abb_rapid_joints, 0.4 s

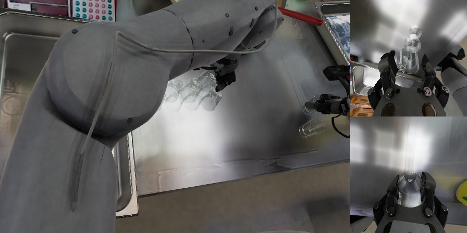R joints -15 -13 0 -79 -5 -6 36, 479 -503 39, 49 8 -87, 17 -99 0, 53. L joints -13 -97 15 -51 -13 -6 -69, 492 -90 154, 9 -15 -98, -87 -49 0, 63. Camera 151 196 704, 37 -29 -88, -11 -96 26
T_ROB_R: MoveAbsJ [-14.6,-12.6,0.2,-78.7,-4.7,-6.0,36.1], vmax, fine, tool0;
T_ROB_R: g_MoveTo 52.8;
T_ROB_L: MoveAbsJ [-13.0,-96.5,15.1,-50.8,-12.6,-5.7,-68.7], vmax, fine, tool0;
T_ROB_L: g_MoveTo 63.1;

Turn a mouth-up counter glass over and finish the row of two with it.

T_ROB_R: MoveAbsJ [-12.0,-10.4,1.9,-82.8,-3.1,-5.1,41.5], vmax, fine, tool0;
T_ROB_R: g_MoveTo 46.3;
T_ROB_L: MoveAbsJ [-16.2,-92.1,13.4,-58.2,-13.4,-3.0,-68.6], vmax, fine, tool0;
T_ROB_L: g_MoveTo 64.1;
